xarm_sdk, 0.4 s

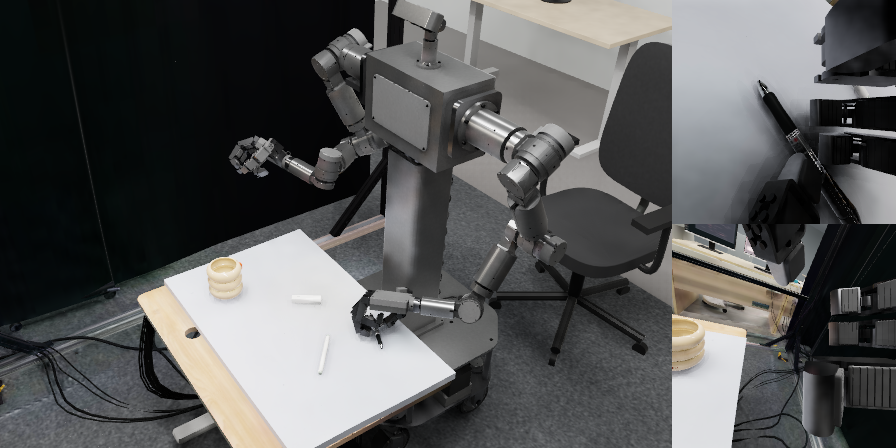R 361 -432 285, 93 -1 -37, 14 94 31, 37, tips -60 -68 135, -68 -112 134, -43 -129 133, -5 -90 64. L 269 151 5, 17 8 -98, 90 -42 12, 7, tips -57 97 113, -56 111 110, -27 122 113, -11 105 32. Camera 1163 1305 1367, -46 -69 -56, -83 56 0
right.set_servo_cartesian([360.6, -432.0, 285.5, 139.9, 61.1, 135.3])
right.set_gripper_position(253)
right.move_thumb(-59.6, -67.8, 135.5)
right.move_index(-67.6, -112.1, 133.9)
right.move_middle(-43.4, -129.3, 132.5)
right.move_ring(-5.5, -89.9, 63.9)
left.set_servo_cartesian([269.3, 151.0, 5.3, 173.2, -7.9, 65.6])
left.set_gripper_position(43)
left.move_thumb(-56.9, 96.6, 112.7)
left.move_index(-55.6, 111.2, 110.5)
left.move_middle(-27.3, 121.6, 112.6)
left.move_ring(-11.0, 104.8, 32.3)

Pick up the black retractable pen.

right.set_servo_cartesian([360.6, -432.0, 285.7, 139.7, 61.2, 135.1])
right.set_gripper_position(256)
right.move_ring(-5.5, -89.9, 63.8)
left.set_servo_cartesian([269.2, 152.7, 36.7, 173.5, -8.1, 65.7])
left.set_gripper_position(34)
left.move_thumb(-57.0, 96.4, 112.8)
left.move_index(-55.6, 111.3, 110.5)
left.move_middle(-27.9, 123.4, 113.7)
left.move_ring(-11.0, 104.8, 32.2)
